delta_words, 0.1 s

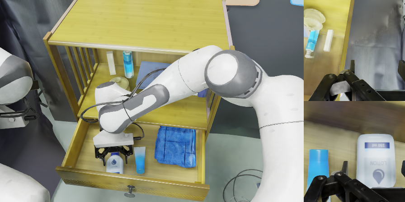R -148 884 433, 4 90 -43, -99 -1 -11, 85. L -400 520 519, 3 66 75, -99 9 -4, 70. Camera 960, 0 75 66, 100 0 0

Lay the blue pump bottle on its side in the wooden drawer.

R left 1 up 57 near 5 tipaway 2 cw 7 tipleft 4 close 19 L right 0 close 1
